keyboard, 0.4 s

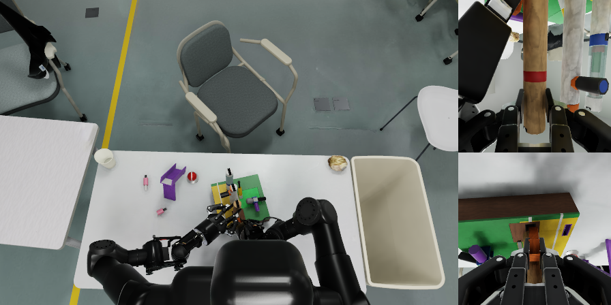R 33 1267 265, -21 86 47, -97 -11 -23, 14. L 21 1161 292, 71 26 65, -68 1 73, 28. Camera 1372, 0 91 41, 100 0 0

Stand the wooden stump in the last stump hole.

R> f2 s1 x14 L> x28
